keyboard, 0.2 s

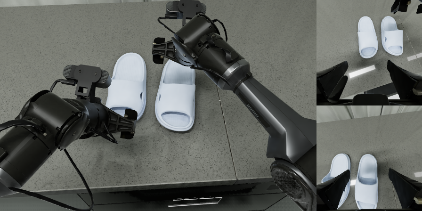R 64 521 457, 0 83 56, 100 3 -5, 99. L -108 519 290, 14 84 52, 98 -3 -21, 99. Camera 636, 0 85 52, 100 0 0

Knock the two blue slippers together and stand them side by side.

R> a1 f1
